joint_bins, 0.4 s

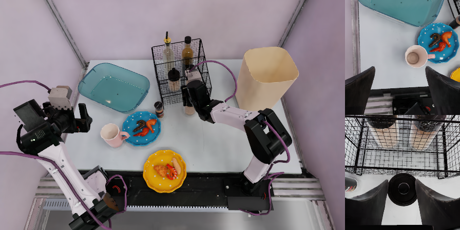R joints 37 97 58 8 19 9, 401 -66 133, 85 24 -46, 27 -96 0, 46. L joints 38 47 72 -70 33 28, 186 354 290, 81 -7 -58, -8 -100 1, 86. Camera -198 -23 943, 52 4 -86, 1 -100 -4

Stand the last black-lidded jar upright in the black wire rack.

128 127 127 129 126 128 0 128 128 128 128 128 128 255
